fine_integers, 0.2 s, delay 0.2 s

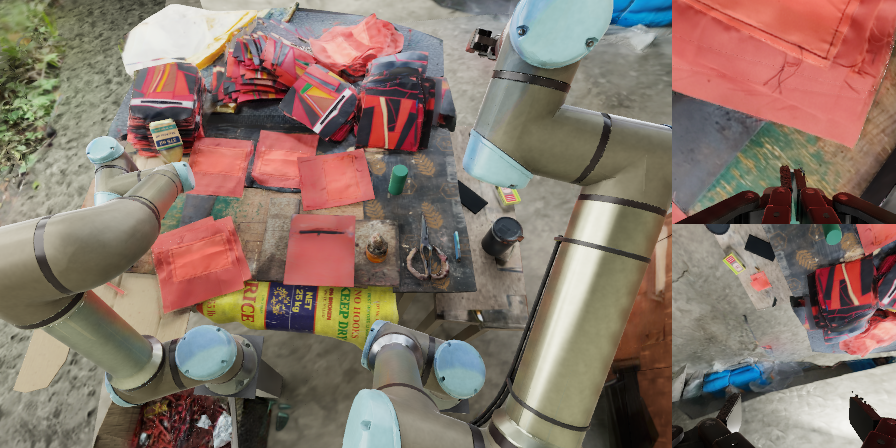R 423 -273 660, 72 -26 -64, 33 94 -1, 87. L 419 575 57, -1 0 -100, -70 71 0, 5. Camera -118 -14 1054, 48 3 -88, 6 -100 0
42344,-27296,66045,3769,22450,-1858,8683,41910,57527,5706,11879,-29022,-40,472

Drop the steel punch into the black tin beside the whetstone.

42357,-27285,66056,3783,22442,-1880,8760,41397,57965,6340,11462,-29220,-33,0
